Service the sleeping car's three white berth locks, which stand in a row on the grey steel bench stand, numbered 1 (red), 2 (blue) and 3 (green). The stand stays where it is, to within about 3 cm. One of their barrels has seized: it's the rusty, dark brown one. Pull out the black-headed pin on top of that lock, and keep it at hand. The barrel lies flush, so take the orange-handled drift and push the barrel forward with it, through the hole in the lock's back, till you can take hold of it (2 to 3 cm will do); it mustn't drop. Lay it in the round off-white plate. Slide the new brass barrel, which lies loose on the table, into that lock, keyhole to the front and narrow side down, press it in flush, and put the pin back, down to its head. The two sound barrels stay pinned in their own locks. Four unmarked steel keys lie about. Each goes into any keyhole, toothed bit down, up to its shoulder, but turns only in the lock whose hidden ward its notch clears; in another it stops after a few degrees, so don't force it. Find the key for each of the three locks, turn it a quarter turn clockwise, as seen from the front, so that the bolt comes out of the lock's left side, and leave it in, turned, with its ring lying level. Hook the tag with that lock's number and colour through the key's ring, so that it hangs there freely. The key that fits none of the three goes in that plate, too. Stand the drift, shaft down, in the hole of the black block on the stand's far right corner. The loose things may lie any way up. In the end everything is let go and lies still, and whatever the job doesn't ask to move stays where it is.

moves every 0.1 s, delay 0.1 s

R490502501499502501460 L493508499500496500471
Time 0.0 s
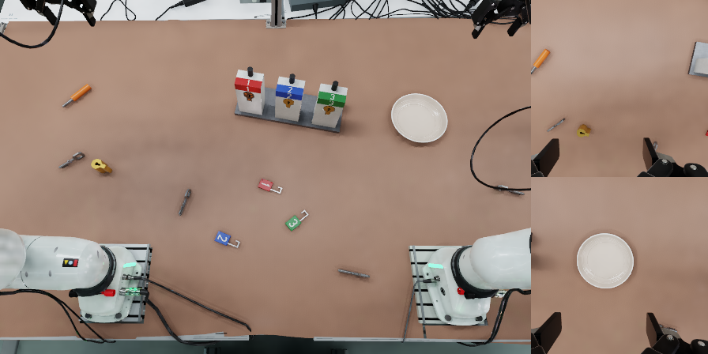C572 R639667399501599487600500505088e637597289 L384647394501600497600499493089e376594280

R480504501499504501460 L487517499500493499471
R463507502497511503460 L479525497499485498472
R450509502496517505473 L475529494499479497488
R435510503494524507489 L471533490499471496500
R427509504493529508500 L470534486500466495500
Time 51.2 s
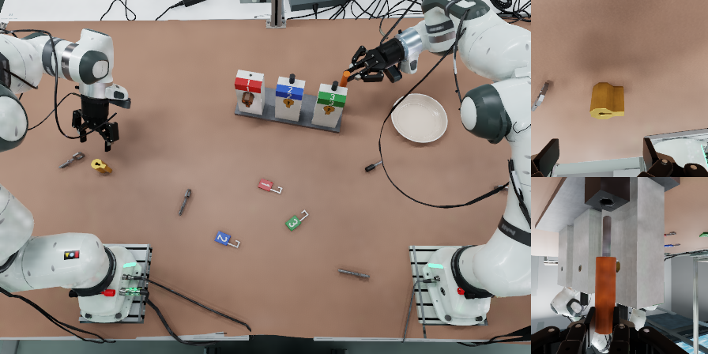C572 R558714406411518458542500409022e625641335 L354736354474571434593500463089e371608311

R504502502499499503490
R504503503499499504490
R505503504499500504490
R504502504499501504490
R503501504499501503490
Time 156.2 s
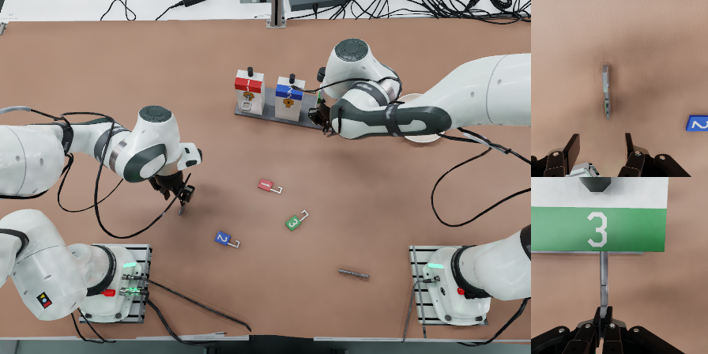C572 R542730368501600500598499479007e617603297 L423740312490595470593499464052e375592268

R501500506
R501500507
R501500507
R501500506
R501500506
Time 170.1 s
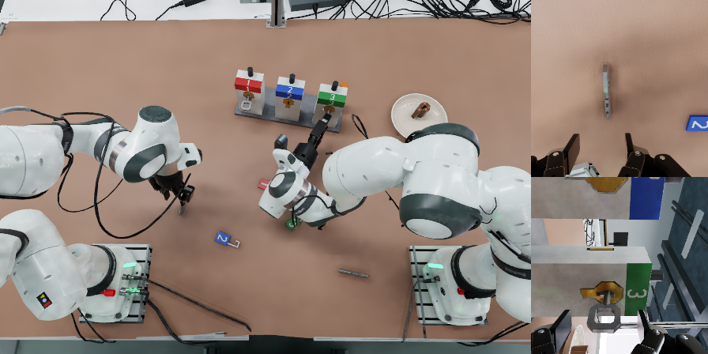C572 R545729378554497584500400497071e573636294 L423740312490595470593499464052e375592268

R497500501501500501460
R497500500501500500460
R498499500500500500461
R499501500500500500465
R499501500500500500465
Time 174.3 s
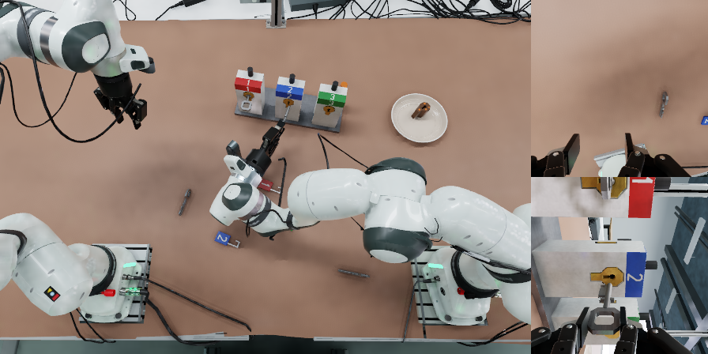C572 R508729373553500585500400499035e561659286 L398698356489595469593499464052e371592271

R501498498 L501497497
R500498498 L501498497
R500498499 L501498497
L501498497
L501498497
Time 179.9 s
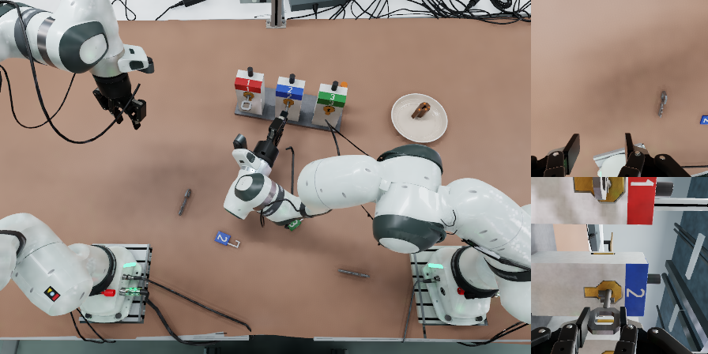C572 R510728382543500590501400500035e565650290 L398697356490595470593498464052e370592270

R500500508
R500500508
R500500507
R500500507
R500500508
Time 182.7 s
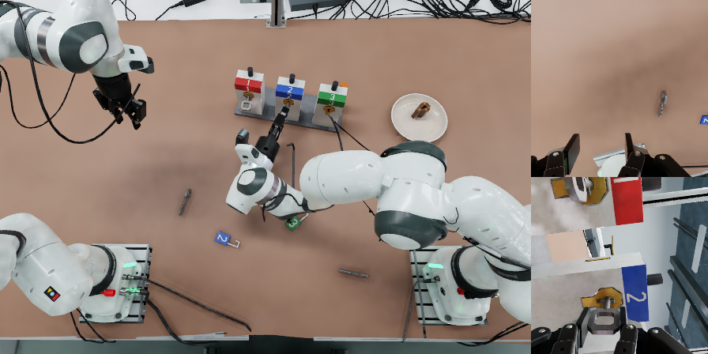C572 R511728385542502591515401495035e566649291 L398697356490595470593498464052e370592270

R502499511500501511490
R502499511500501511490
R502499511500501511490
R502499508500502511490
R502500505500502511490
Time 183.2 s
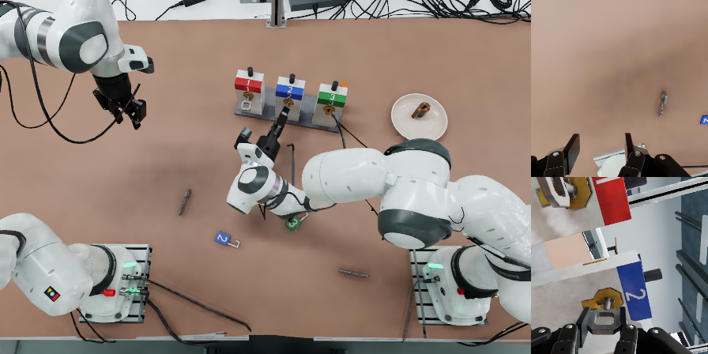C572 R510728385541505591526404493035e566646292 L398697356490595470593498464052e370592270

R502500505499502508490
R502500505499502508490
R502500505499502509490
R502500505500502515490
R502500505501501521490
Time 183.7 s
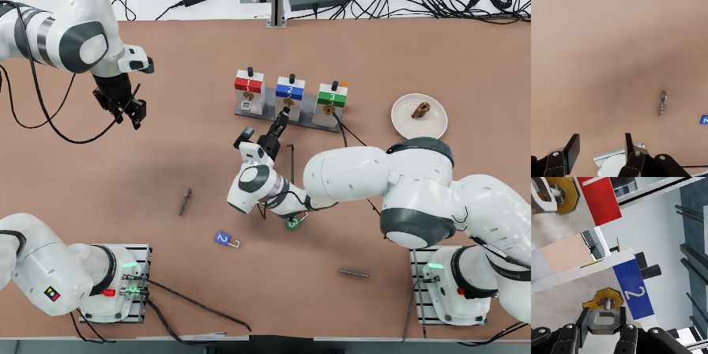C572 R510728385540507591536407491035e567645292 L398697356490595470593498464052e370592270

R502500505502501526490
R502500505502501528490
R502501505502501529490
R502501505503501529490
R502501505503501528490
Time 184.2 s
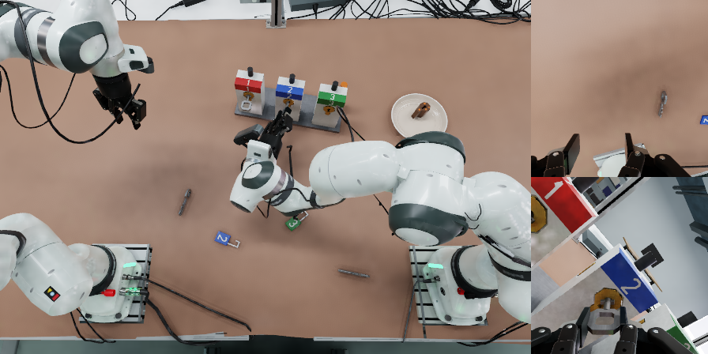C572 R510728385536513592563424486035e570640292 L398697356490595470593498464052e370592270

R502502505503501528490
R501502505503500528490
R501502505503500528490
R501502505504499528490
R500502505504499527490
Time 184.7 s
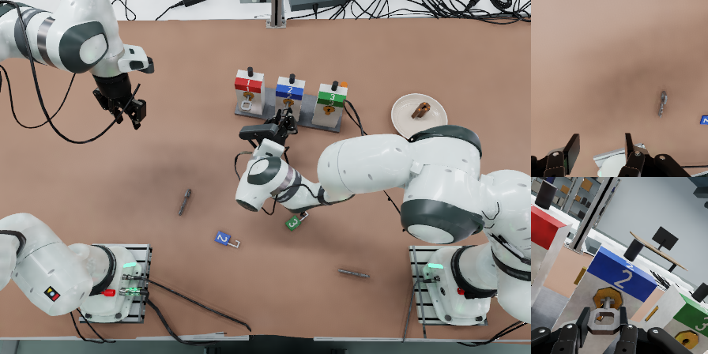C572 R511728385531519593586452481035e573634292 L398697356490595470593498464052e370592270

R500502505504499527490
R500502506504499527490
R499501506505499528490
R499501506505499528490
R499500506504499524490
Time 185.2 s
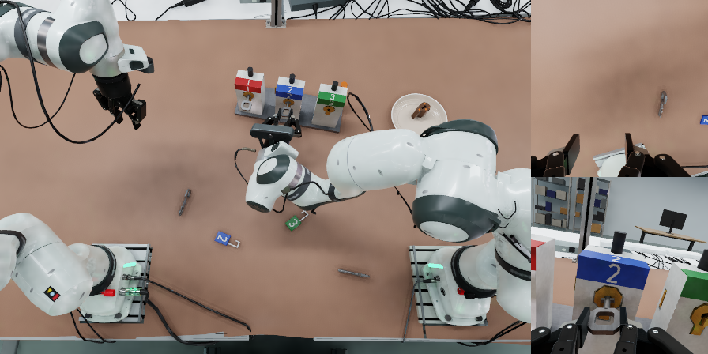C572 R511728385523522595597486479035e577629292 L398697356490595470593498464052e370592270

R498500506503499521490
R498500506503499519490
R498500506503500518490
R498500506503500517490
R498500506503500517490
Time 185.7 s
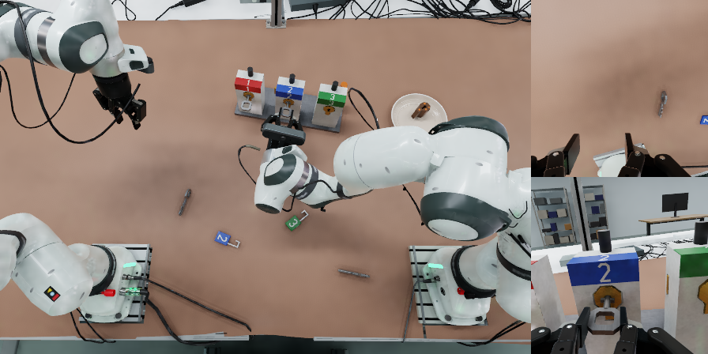C572 R511728385517522596597513480035e579626293 L398697356490595470593498464052e370592270

R498500506502499512490
R498500506501499507490
R500500500500500500490
hold
hold
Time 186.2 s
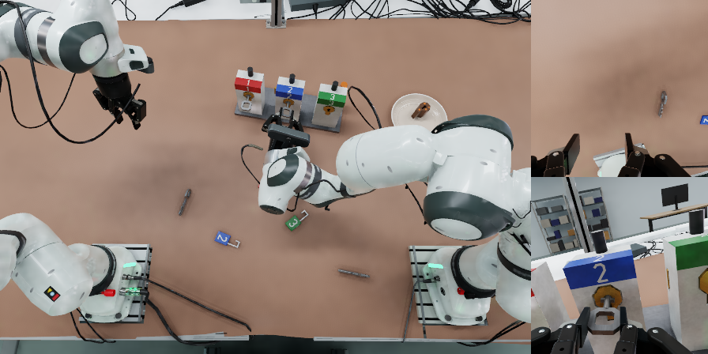C572 R511728385515522597596522481035e579625293 L398697356490595470593498464052e370592270

hold
R500500501499500497490 L505507492
R499500501499500494490 L510513485
R499500502498500491490 L520522472
R498500503497501489490 L528527461
R498500503497501487490 L538532447
R497500504496502486490 L544534437501499499500
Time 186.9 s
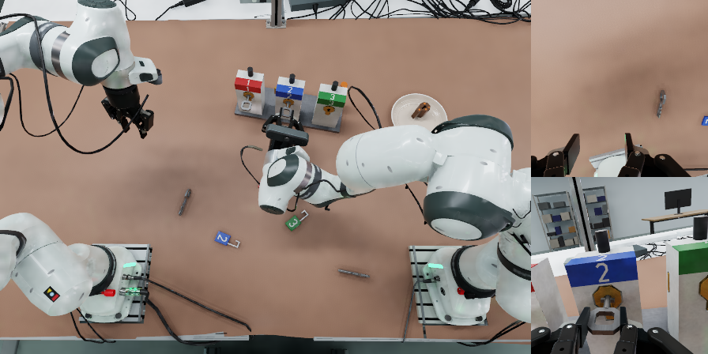C572 R511728385515522597597514482035e579625293 L403704350488594469593500464052e371592269

R497500504497503490490 L546536431
R497500504498503494490 L546537428501498497500
R496500504499503497523 L540538433501498497500
R496500504499504498523 L533539438501498497500
R495498495499504498523 L524539449501498498500
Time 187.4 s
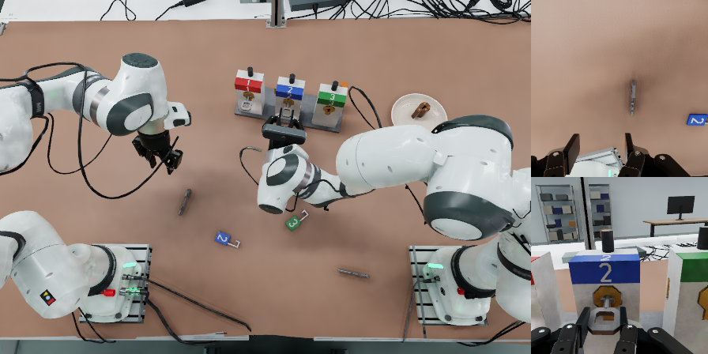C572 R512728385516522596598506483038e579625292 L419720328487594469593501464052e371592266

R493496486499504498517 L518538456501498498500
R490494475499503498500 L510536467500498498500
R489492467 L505535474500498498500
R492475467491500499500 L502531482
R496459471483499500500 L502528486
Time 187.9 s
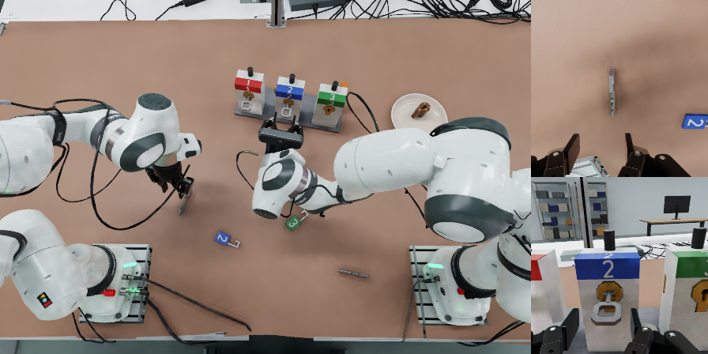C572 R510727379518524595598504480057e581624291 L423734315488595470593501464052e372592266

R513439486474497501500 L503518490
R530426500468495503500 L504511492
R552425512466494503500 L505505494
R567430517467494504500 L506502495
R578445514469494503500 L506501495
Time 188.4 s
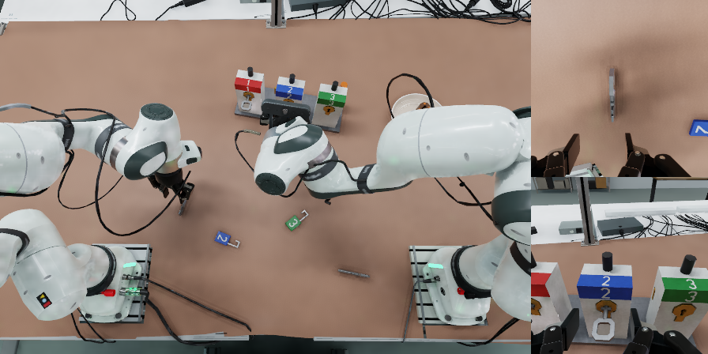C572 R514707379515555582598499482057e598607287 L422739313488595470594501465052e375592269

R581458510471494503500 L506501495
R583472505473494503500 L504501495
R583480503475495503500 L502501496
R584488499476495503500 L501501498
R584493497477495504500
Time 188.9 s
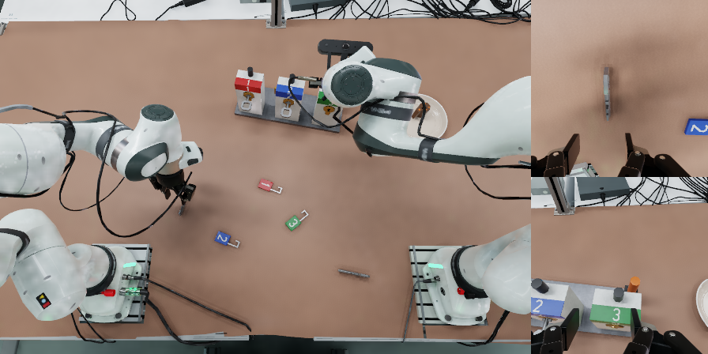C572 R546693386509582556599497488057e623595276 L424739312489595470594500466052e376592269

R583499493478495504500
R583502492478495504500
R579506489479496503500
R575508486479496503500
R567508485480496503500
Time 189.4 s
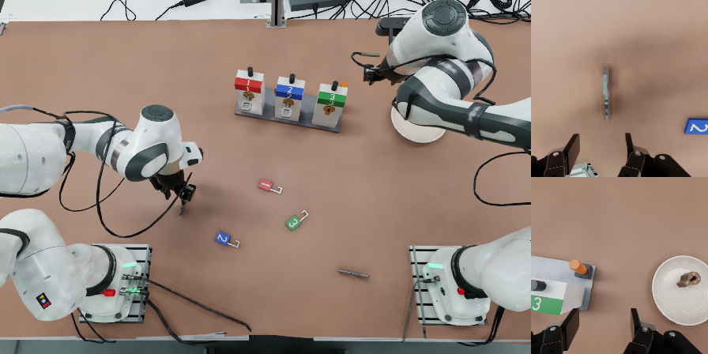C572 R580694385505596529600497494057e635593269 L424740312489595470594500466052e376592269

R560508485481496503500
R552506486483497503500
R546504488485497503500
R537501491488498503500
R531498494491498503500
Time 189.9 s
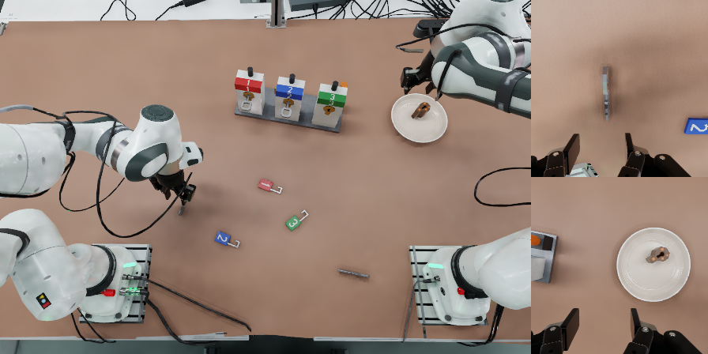C572 R604699380503600507600498497057e639593268 L424740312489595470594500465052e376592269

R524495497494498502500
R519493498496498502500
R509492500498499502500
R502491500
R497491500
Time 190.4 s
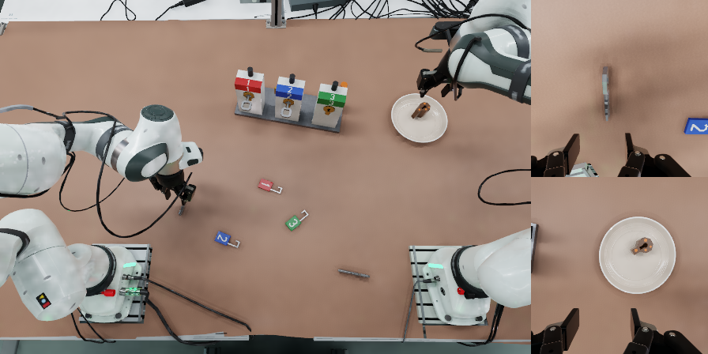C572 R614700379502600501600498498057e640593268 L424740312489595470594500465052e376592269

R496491500
R496492500
R496492500
R497492500
R498494501
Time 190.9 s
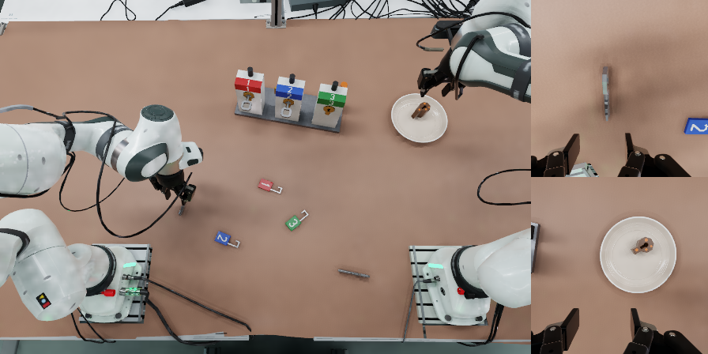C572 R614699379501600501600499499057e640593268 L424740312489595470594500465052e376592269

R499497501
hold
hold
hold
hold
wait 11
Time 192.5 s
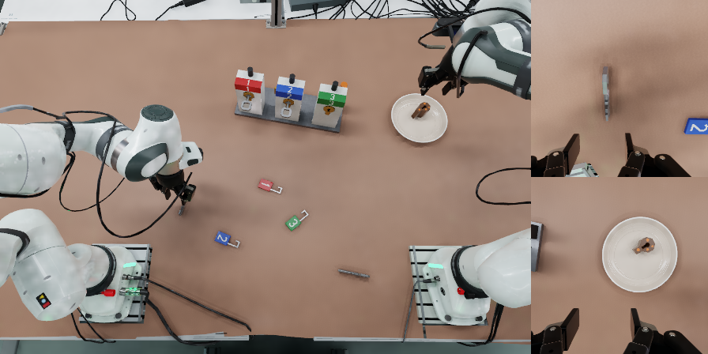C572 R614698379500600500600500499057e640593268 L424740312489595470594500465052e376592269

hold
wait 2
L499510497500500500494
L498519494500500500494
L497530491499500500494
L497537488
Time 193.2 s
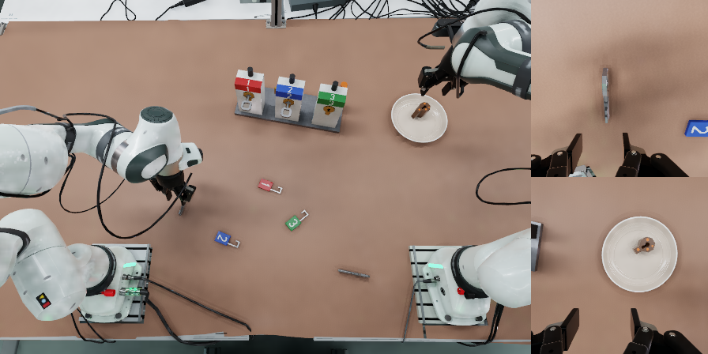C572 R614698379500600500600500499057e640593268 L424742312490595470594499466046e377592270

L497538489
L498537490
L500531492
L502525494
L503518495
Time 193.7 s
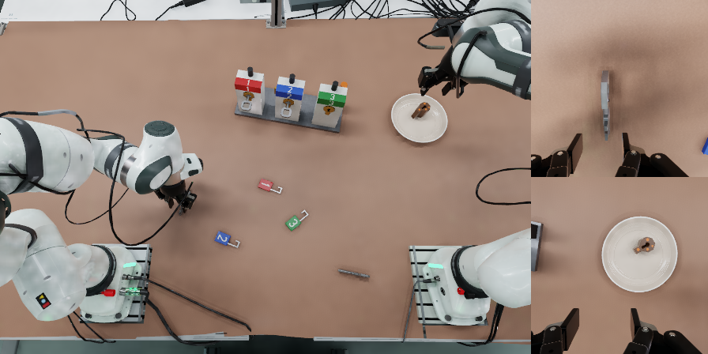C572 R614698379500600500600500499057e640593268 L422754309490595469594499467046e386594276

L503512496
L504507497
L505505498
L505504498
L505503498
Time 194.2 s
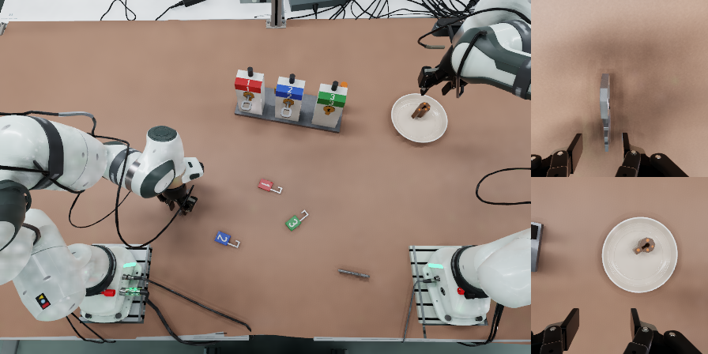C572 R614698379500600500600500499057e640593268 L421759308490594469594499467046e391596279

L505503498
L505502498
L505502498
L505501498
L505501498
L504501499
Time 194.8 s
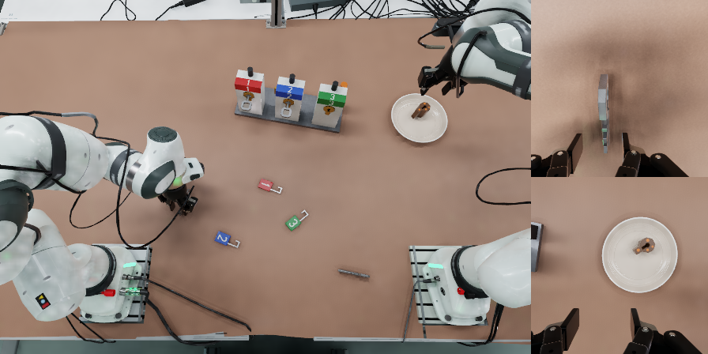C572 R614698379500600500600500499057e640593268 L421759308490594469594499466046e392596279

L503501500
L501500502
L500500503
L500500503
hold
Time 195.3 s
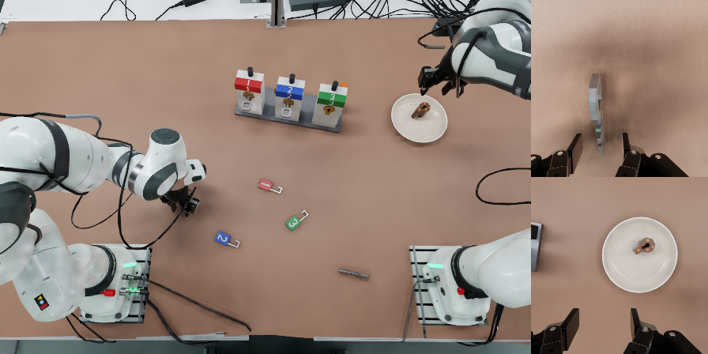C572 R614698379500600500600500499057e640593268 L422759307489595469594499465046e392596279

hold
hold
hold
hold
L500499499500500501460
L499499499500500501460
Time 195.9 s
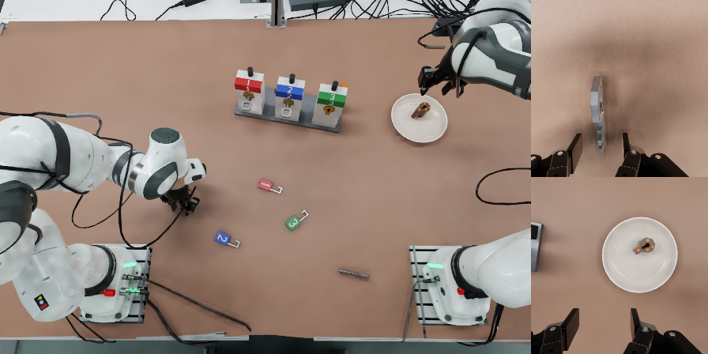C572 R614698379500600500600500499057e640593268 L422760308489595469594499465046e393596280

L499499499500500501460
L499499499500500501471
L499499500500500501487
L499499500500500501493
L499499500500500500493
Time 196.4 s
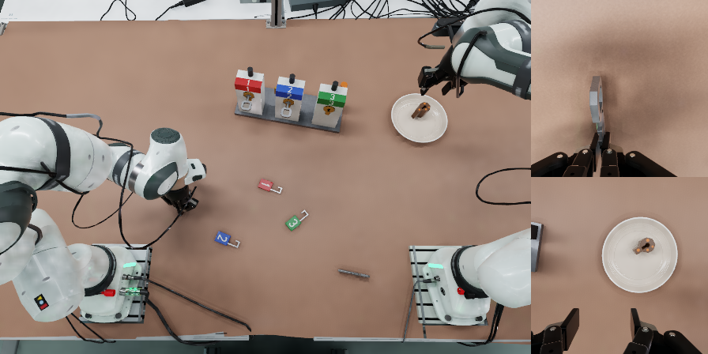C572 R614698379500600500600500499057e640593268 L423760307489595469594499466007e393596280

L499499500500500500493
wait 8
R490497496500499500500 L499489501
R481495493500498500500 L499478501
R466490487501494499500 L501464502501501500493
R454485482501492499500 L504452502503501498493
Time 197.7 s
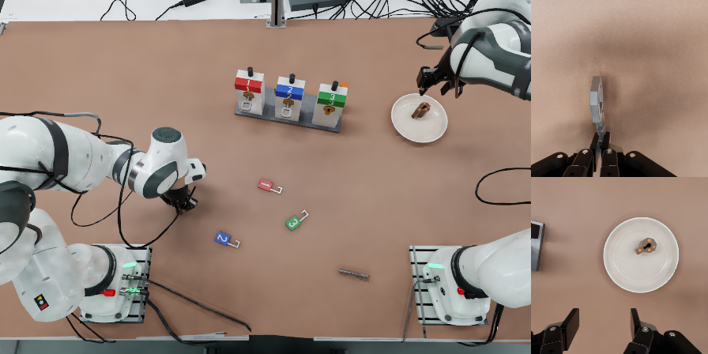C572 R612698379500600501600500501057e640593268 L422758307487594468594501465007e391595278

R441478475502489499500 L517443511512505498493
R435473469502488498500 L528439519521509497493
R429468464502487498500 L543440527529514497493
R427465462502487497500 L554444531533517497493
R426464463502487497500 L563450536536519498493
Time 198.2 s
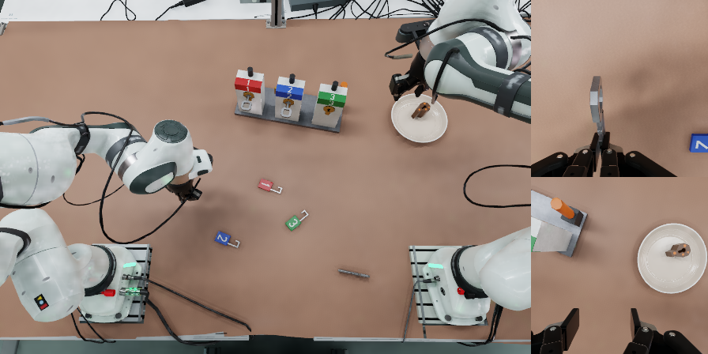C572 R588691371501600504598498518057e639592265 L430740315484598490590510457007e377592267

R426465464502487497500 L570455542536520498493
R426466465502488497500 L575461544536520499493
R426468466502488497500 L577465546535520499493
R425470468502488496500 L576470544535520500493
R423472470501488496500 L577476541533520500493
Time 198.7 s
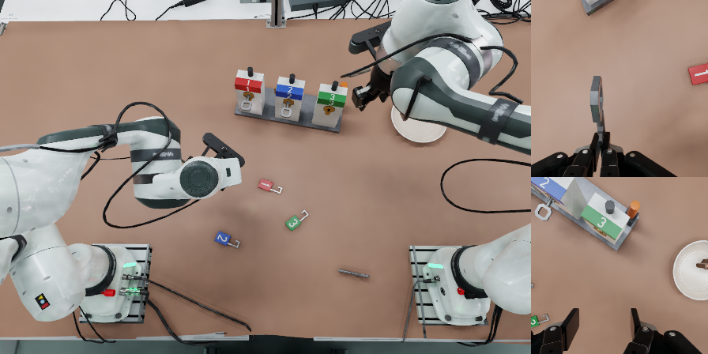C572 R559677358501600508592496538057e636592263 L453721332488590543577535447007e376592261

R421476473501487495500 L573481535532520501493
R420478475502487495500 L569483531532519502493
R422483478502486495500 L562484525531519502493
R425486481503486494500 L557484519530519502493
R432493484504485494500 L548487512528518502493
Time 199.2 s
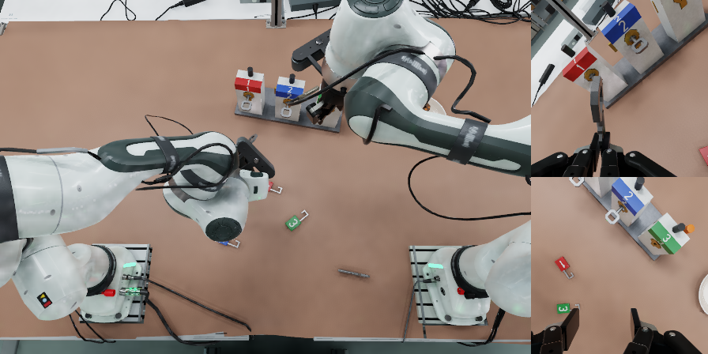C572 R530668345500599510582494557057e627593268 L476709346504559581564561453007e388593265

R436499487505484494500 L542488508526516502493
R447511493505484494500 L535491503522514502493
R456521497505484494500 L531494500520513502493
R473529504504488495500 L528495499517512503493
R484532509503492496500 L526496499514511503493
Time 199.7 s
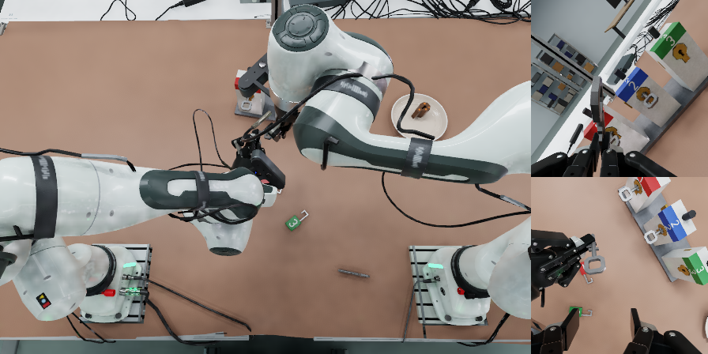C572 R509670338502599514569489572057e615597275 L489699352520526594556576467007e396595269

R493529511503496498500 L524499499509508503493
R498524510503498498500 L523499499505505503493
R501515508504499498500 L518504498501503503493
R504509506504499498500 L514508496499502503493
R504504505504499499500 L509512494499502503493
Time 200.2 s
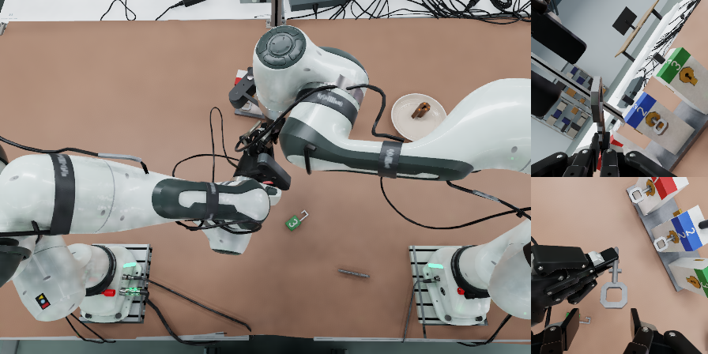C572 R505679340503599514566488575057e610599279 L495694354526514595554580473007e399596271

R504502504503499499500 L507514494498502504493
R504502504503499499500 L506515493498502504493
R505503504503499498500 L505515493498502504493
R504502504503499499500 L505513494498502504493
R503502502 L504509496499501503493
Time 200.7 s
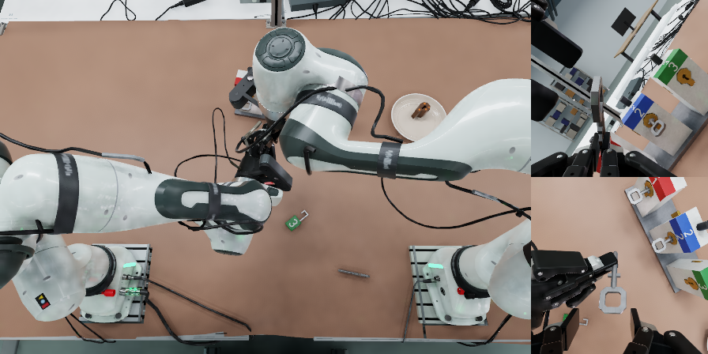C572 R505680341503599515565486575057e610599279 L496696353527515595553580473007e400597272

R502500500 L503504498
R502499499 L502501500
R502498499
R502497499 L499498500
R501498499 L498499500
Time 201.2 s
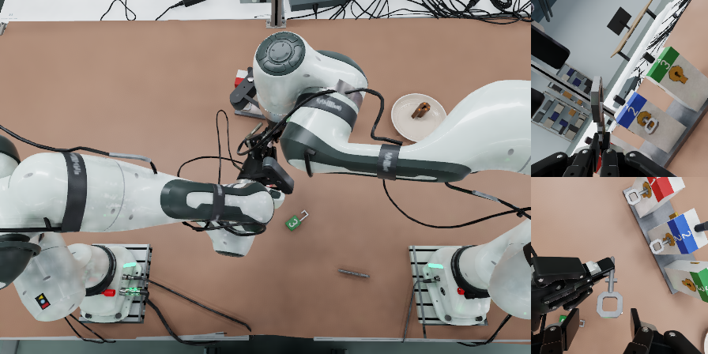C572 R505680341503599517564485575057e610599279 L497698353528516595551581472007e401597273

L498499500
L498499500
L498499500
L498499500
L498499500
L498499500
L498499500
L498499500
L498499500
L498499500
L498499500
L498499500
R501509503500501500495 L498499500
R502516505501501500495 L498499500
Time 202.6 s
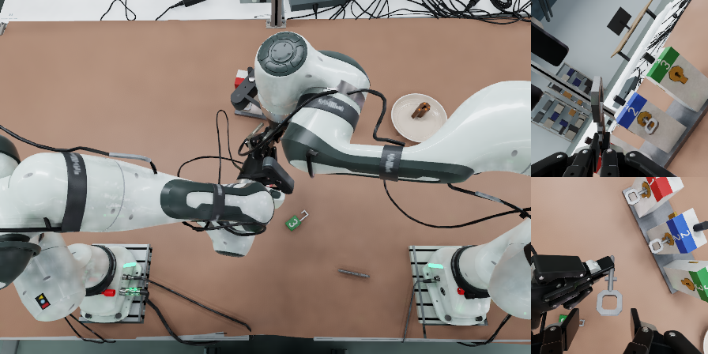C572 R506680341503598517564485575057e611599278 L497698353528516595551581472007e401597273

R502519506501501500495 L498499500
R503521506 L498499500
R502519506 L498499500
R501516506 L498499500
R501514506 L498499500
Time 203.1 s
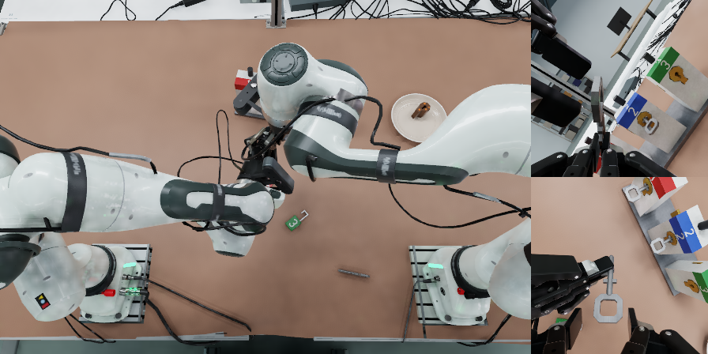C572 R507686342503598518564484575052e611599279 L497697353528516595551581472007e401597273

R500511506
R500511506 L498500500
R500511506 L498501500
R500511506 L498501499
R499509505 L498501499
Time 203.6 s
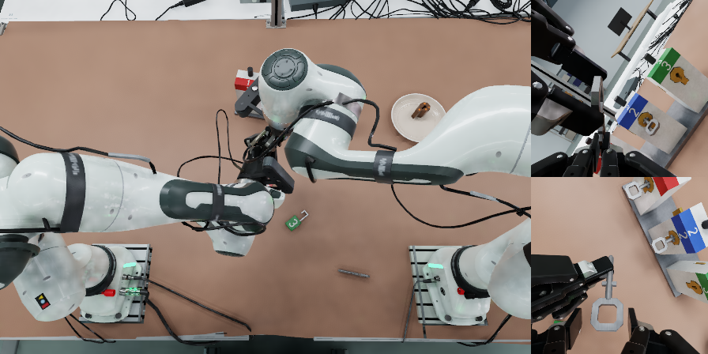C572 R507689342503598518564484575052e611599279 L497697353528516595552581472007e401597273

R499506505 L498501499
R499504505
R499503505
R499503505500502500460
R499503504500501500460
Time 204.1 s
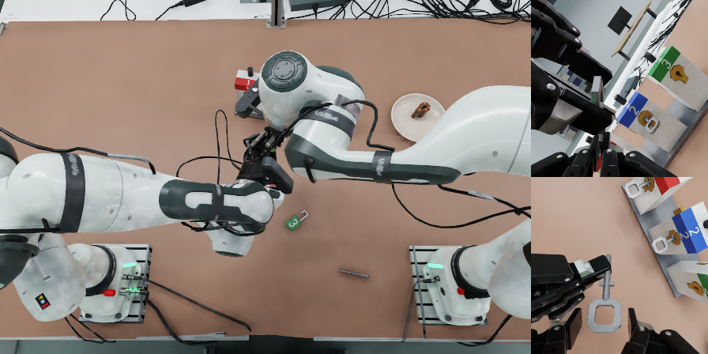C572 R507690343503598518565484575052e610599279 L497697353527516595551581472007e401597273

R499502503500501500460
R499501502500500500464
R499500501500500499464
R499500501500500499464
hold
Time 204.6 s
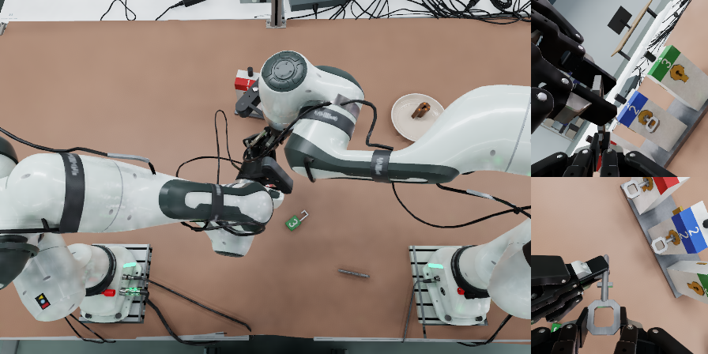C572 R507691343503598518565484574035e610599280 L496697353527516595551581472007e401597272

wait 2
L502499499
L503499499
L503499499
L503499499
L503499499
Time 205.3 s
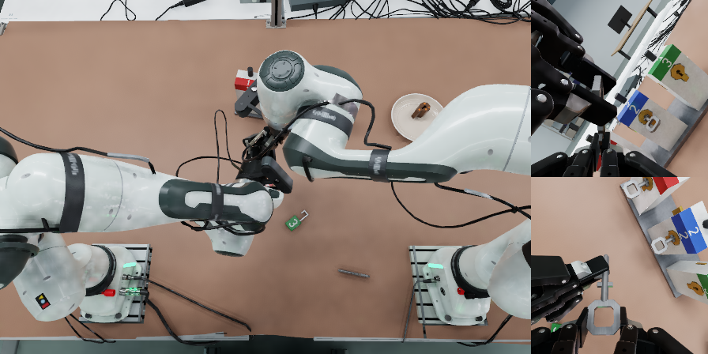C572 R507691344504598518565484574035e610600280 L496697353527516595552581472007e401597273

L503499499
L503499499
L503499499
L503499499
L503499499
L503499499
L503499499
L503499499500501500523
L502499499500501500523
L502499499500501500523
